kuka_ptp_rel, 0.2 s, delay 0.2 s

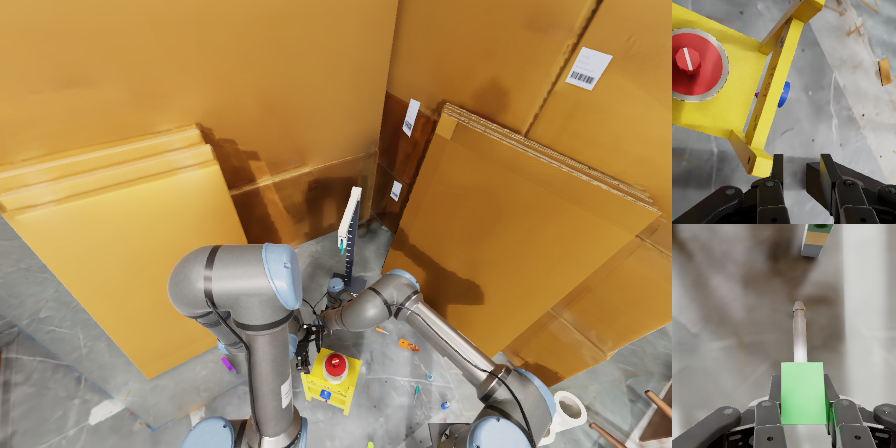R joints -51 -182 -60 -35 99 -131, 585 46 138, -19 4 -98, 19 98 1, 27. L joints -88 -120 -144 -26 79 90, 269 139 476, -32 -20 -93, -94 -2 33, 26. Camera -73 52 1576, 70 -1 -72, 0 -100 2

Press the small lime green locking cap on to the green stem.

R: PTP_REL {A1 -0.51, A2 -4.15, A3 6.50, A4 -5.88, A5 5.54, A6 -0.17}
R: GRIP(0.1)
L: PTP_REL {A1 -15.14, A2 2.01, A3 -1.04, A4 1.61, A5 7.85, A6 -2.77}
L: GRIP(26.9)
